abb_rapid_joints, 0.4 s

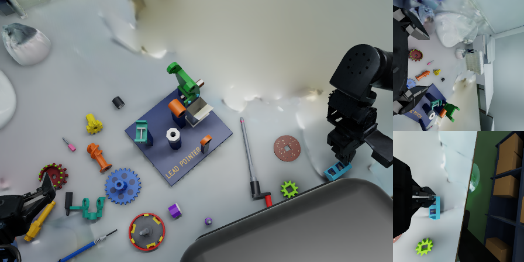R joints -53 -64 99 -88 54 -68 43, 154 -382 48, -47 -10 -88, -21 98 0, 3. L joints 25 16 28 -153 6 74 -37, 355 332 284, 79 -21 -58, -27 -96 -1, 107. Camera 164 42 907, 23 -9 -97, -36 -93 0
T_ROB_R: MoveAbsJ [-52.7,-64.0,98.7,-88.1,53.6,-68.2,43.1], vmax, fine, tool0;
T_ROB_R: g_MoveTo 2.8;
T_ROB_L: MoveAbsJ [25.0,16.3,28.5,-153.3,6.5,73.8,-36.8], vmax, fine, tool0;
T_ROB_L: g_MoveTo 106.6;

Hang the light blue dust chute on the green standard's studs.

T_ROB_R: MoveAbsJ [-55.7,-74.6,93.2,-111.6,53.0,-55.9,49.3], vmax, fine, tool0;
T_ROB_R: g_MoveTo 0.0;
